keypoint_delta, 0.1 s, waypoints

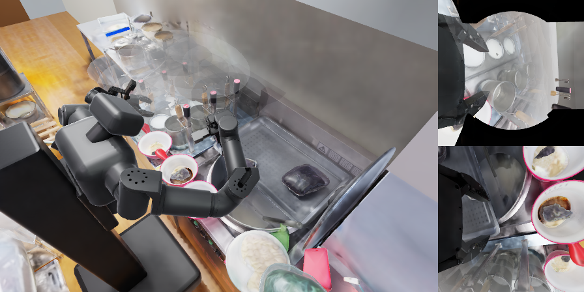R 6 923 800, 5 98 21, -41 -18 89, 96. L -367 934 1092, 79 57 23, 27 1 -96, 108. Camera 1078, 0 76 66, 100 0 0

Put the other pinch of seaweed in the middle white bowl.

R588534473539486481540509494
